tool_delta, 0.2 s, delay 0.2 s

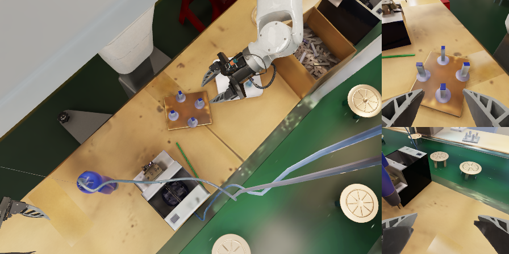R -353 751 -73, 78 60 -17, -23 2 -97, 79. L 54 878 323, -69 66 -31, -41 0 91, 50. Camera 968, 0 97 24, 100 0 0

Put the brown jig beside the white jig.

L517500477500499500509
